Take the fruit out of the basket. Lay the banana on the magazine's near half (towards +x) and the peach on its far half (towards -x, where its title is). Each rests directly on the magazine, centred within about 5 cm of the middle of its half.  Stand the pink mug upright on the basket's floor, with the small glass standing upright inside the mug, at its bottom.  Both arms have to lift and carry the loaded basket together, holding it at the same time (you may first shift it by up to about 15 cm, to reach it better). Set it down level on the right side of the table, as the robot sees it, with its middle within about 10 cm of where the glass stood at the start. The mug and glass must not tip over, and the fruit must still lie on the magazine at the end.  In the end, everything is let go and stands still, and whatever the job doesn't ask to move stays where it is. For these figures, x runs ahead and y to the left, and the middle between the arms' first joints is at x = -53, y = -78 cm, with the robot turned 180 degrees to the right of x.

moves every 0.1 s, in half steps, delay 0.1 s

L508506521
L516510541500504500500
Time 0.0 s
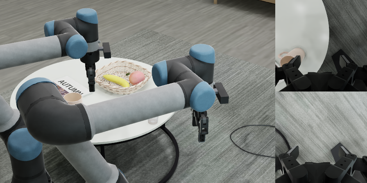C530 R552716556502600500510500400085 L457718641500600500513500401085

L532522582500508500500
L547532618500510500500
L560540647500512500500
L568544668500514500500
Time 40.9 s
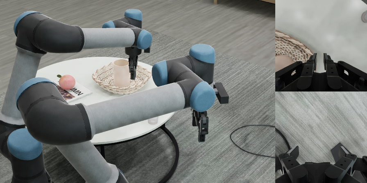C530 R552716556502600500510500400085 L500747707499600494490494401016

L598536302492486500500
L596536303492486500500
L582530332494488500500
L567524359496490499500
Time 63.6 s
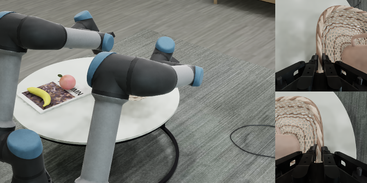C530 R522747683487590541574537444009 L475747723544590494569463438008

R536520354 L543528350
R533540370 L539548363
R530558383 L535566377
R522574410 L529584406
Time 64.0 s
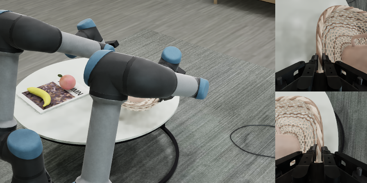C530 R526751666487590541574537444009 L480751706544590494569463438008

R514586435 L521596429
R509576460 L514584454
R504564478 L508572471
R501552489 L505560482
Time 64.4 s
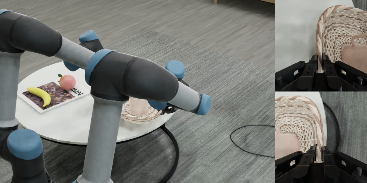C530 R528761659487590542574537444009 L482761699544590495569463438008

R498544494 L505550488
R499530498 L504538493
R498518499 L504526493
R498510501 L502518493
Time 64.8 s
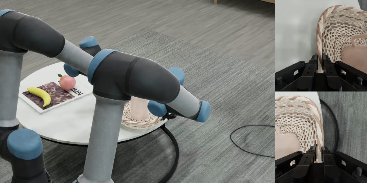C530 R528766658487590542574537444009 L482766698544590495569463438008

R498504501 L502512493
L503508495
L503508495
L502508493
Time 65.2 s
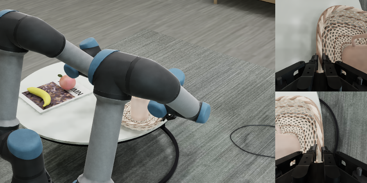C530 R528766658487590542574537444009 L482766698544590495569463438008

L502508493
L502508493
L502508493
L502508493
L502508493
L502508493
L502508493
R498500501501500502527 L502506493500502500528
R498498501501500502527 L502506493500502500528
R502480491501500502527 L493486496500502500528
R505460482501500502527 L484468496500502500528
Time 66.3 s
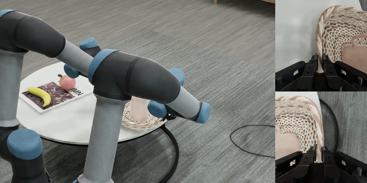C530 R528766658487590542574537444015 L482766698544590495569463438018

R510426470499500498521 L470432498501500502518
R515396460496500495506 L459402504504500505500
R521362458490500486500 L457366510510500514500
R524336462483500478500 L458340514517500522500
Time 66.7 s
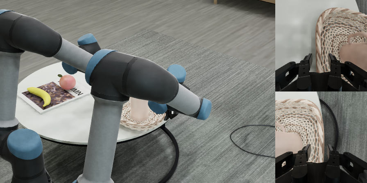C530 R529758655487590541575536444036 L479758698543590496569464437036

R528320467477500471540 L462326519522500527540
R527310471474500468540 L466318520528500531540
R522332477477500471540 L473340516525500528540
R517356480482500474540 L479366513522500525540
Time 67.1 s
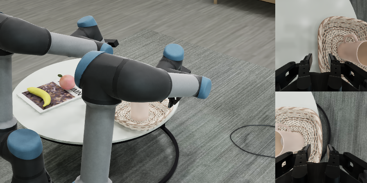C530 R533738651498595531578521441045 L474738701532595504572478434049

R513398486489500482540 L486406508515500516536
R507434490493500490525 L493442504509500510521
R503460495498500494510 L496468501506500505509
R501476498499500496509 L500484500502500501509
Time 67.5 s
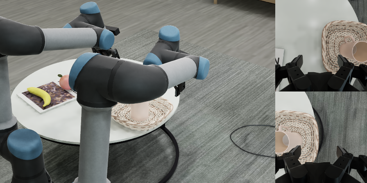C530 R534728650504596526579513440078 L473728702526596510573487433080

R499484498 L499492498
R500486500 L499496498
R500490500
R500492500
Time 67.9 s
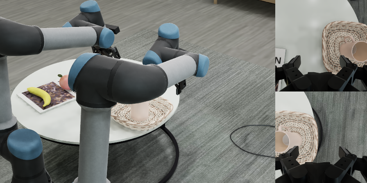C530 R534726649505596526579512440085 L472726702526596511573488433085

R500496500
hold
hold
hold
